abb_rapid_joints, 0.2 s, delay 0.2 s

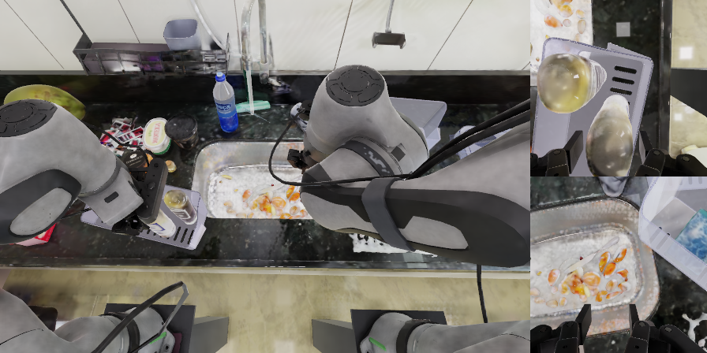R joints 16 -12 13 -157 -10 154 47, 391 -113 309, 21 -3 -98, -17 -99 -1, 44. L joints -33 -46 39 -176 37 131 61, 270 292 298, 1 0 -100, -100 2 -1, 62. Camera 74 -3 863, 47 2 -88, 2 -100 -1
T_ROB_R: MoveAbsJ [16.0,-12.2,13.2,-156.7,-10.2,154.0,47.1], vmax, fine, tool0;
T_ROB_R: g_MoveTo 43.7;
T_ROB_L: MoveAbsJ [-32.7,-45.9,39.1,-175.5,37.2,130.7,61.1], vmax, fine, tool0;
T_ROB_L: g_MoveTo 61.9;

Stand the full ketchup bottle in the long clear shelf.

T_ROB_R: g_MoveTo 44.1;
T_ROB_L: MoveAbsJ [-31.1,-52.1,36.7,-171.9,33.9,121.1,63.0], vmax, fine, tool0;
T_ROB_L: g_MoveTo 61.2;
